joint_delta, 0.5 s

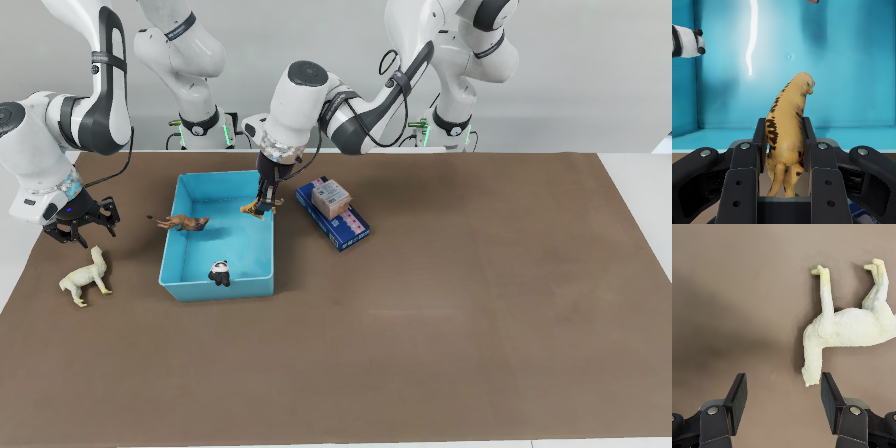R joints -17 3 3 -127 -1 130 -41, 518 -534 102, 0 0 -100, 49 -87 0, 59. L joints -31 24 -24 -97 0 139 40, 471 -164 155, 9 -35 -93, -100 -4 -8, 28. Camera 1044 -27 873, -59 4 -81, 3 100 3

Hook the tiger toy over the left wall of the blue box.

R499500500500500499500499 L463543528529561481452472
